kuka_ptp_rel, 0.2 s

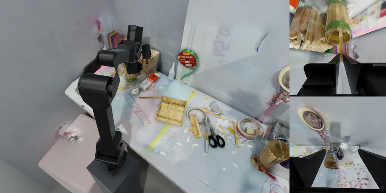R joints 0 71 74 -43 1 0, 359 -250 286, 77 -1 -64, 0 -100 2, 86. L joints 26 95 63 -6 -21 165, 388 508 157, 50 64 -58, -78 62 2, 6. Camera -124 3 699, 50 39 -77, 62 -79 0

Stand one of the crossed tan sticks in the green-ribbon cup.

L: PTP_REL {A1 -0.19, A2 0.92, A3 -2.96, A4 3.81, A5 -0.14, A6 -0.12}
L: GRIP(0.2)
